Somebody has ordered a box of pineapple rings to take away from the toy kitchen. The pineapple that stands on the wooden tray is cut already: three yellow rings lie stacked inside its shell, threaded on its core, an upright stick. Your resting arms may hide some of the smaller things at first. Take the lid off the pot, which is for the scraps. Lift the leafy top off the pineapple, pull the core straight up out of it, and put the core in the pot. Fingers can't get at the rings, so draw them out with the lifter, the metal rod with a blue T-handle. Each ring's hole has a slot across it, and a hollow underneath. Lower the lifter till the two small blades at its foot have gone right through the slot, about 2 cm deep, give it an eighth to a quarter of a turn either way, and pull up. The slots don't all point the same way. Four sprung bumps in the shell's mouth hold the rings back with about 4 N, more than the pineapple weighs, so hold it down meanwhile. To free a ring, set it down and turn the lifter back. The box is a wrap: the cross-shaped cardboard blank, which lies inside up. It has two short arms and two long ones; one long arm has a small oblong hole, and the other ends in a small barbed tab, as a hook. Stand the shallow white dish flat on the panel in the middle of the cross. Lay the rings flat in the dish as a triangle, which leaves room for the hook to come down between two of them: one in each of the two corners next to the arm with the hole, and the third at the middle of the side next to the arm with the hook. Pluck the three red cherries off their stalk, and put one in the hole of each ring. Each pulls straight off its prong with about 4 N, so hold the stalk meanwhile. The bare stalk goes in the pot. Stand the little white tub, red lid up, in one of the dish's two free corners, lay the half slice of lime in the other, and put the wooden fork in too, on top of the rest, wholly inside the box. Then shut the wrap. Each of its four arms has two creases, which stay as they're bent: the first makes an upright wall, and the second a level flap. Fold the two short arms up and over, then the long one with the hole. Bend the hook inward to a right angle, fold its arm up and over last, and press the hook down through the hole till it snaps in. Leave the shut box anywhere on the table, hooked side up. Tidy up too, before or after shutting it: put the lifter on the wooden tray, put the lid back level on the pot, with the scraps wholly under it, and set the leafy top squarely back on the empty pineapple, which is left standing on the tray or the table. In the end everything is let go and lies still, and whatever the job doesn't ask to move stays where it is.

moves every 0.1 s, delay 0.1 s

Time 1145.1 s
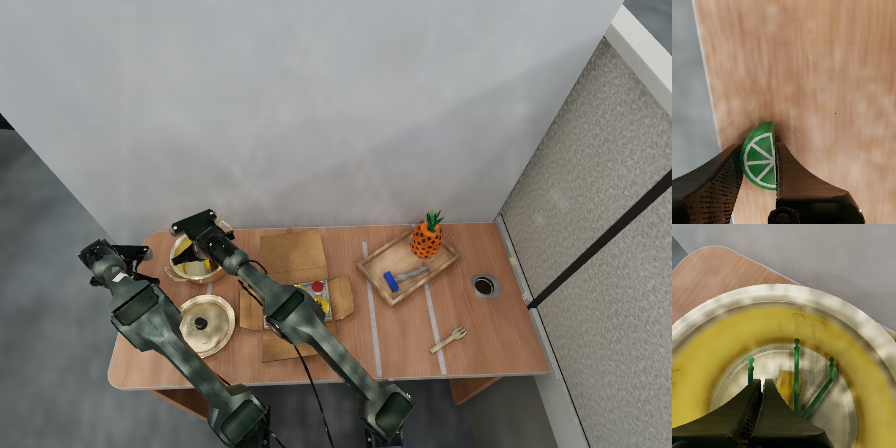C556 R404739389456582536578516560000 L365748360498600500600502498021

R493506497
R493504497
R496502498
R498502499
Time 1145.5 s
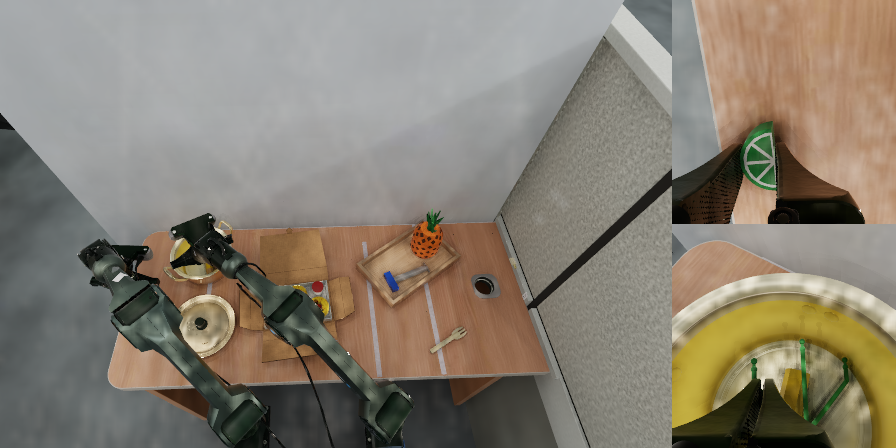C556 R403740388455582536579517559000 L365748360498600500600502498021

R498502500
R499502500
R499502500
R500503499
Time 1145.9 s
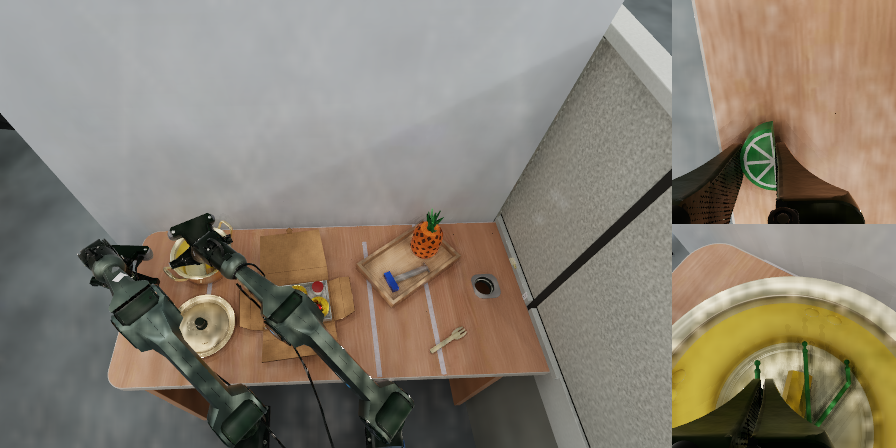C556 R403739388455581537579516560000 L365748360498600500600502498021

R499503499
R500503499
R500502500
R501502500
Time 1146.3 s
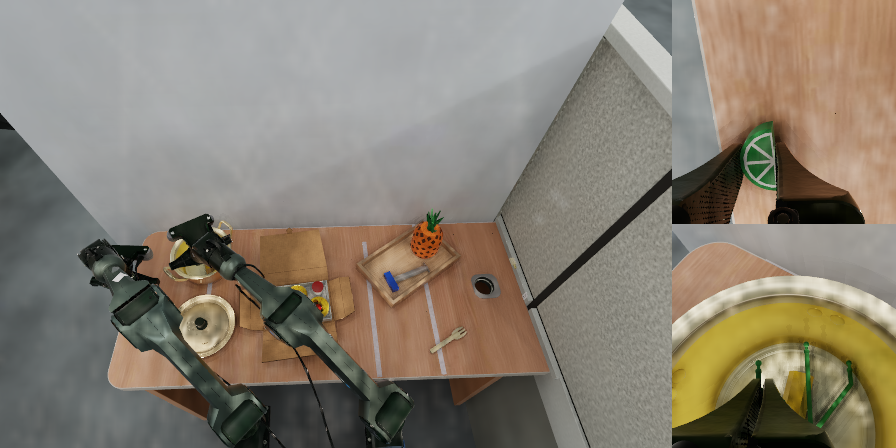C556 R402740388455581538578515560000 L365748360498600500600502498021

hold
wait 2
R501488499501500501500
R501474499503500503500
R501460499505500505500
